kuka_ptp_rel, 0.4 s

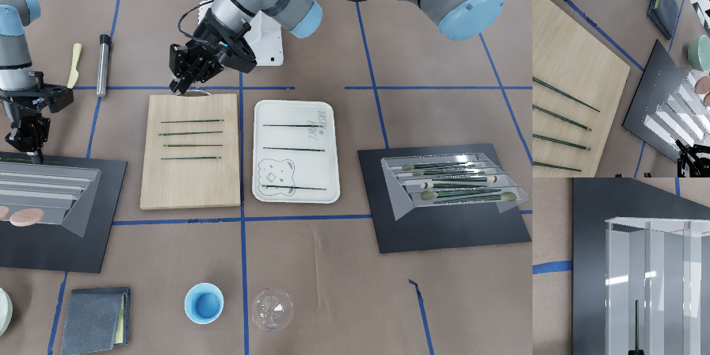R joints 29 -102 107 -45 75 -15, 449 -488 56, 58 -7 -81, 80 -9 59, 4. L joints -16 -135 -96 -126 -86 252, 356 -140 199, 32 -62 -72, 32 -64 70, 21. Camera 847 -13 808, -40 8 -91, 6 100 6

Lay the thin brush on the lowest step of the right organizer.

R: GRIP(0.0)
L: PTP_REL {A1 -0.77, A2 1.18, A3 -0.45, A4 3.79, A5 -2.14, A6 -5.97}
L: GRIP(21.1)
